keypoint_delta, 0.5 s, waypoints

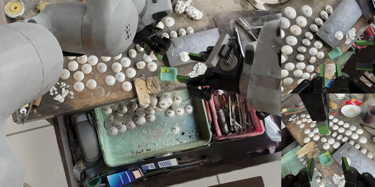R 115 1017 324, -75 56 35, 46 7 88, 62. L 34 998 360, 31 94 -12, 81 -32 -49, 26. Camera 1101, 0 97 24, 100 0 0

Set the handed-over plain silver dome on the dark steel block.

R459489523492490486481479501 L498496500483506511525490485
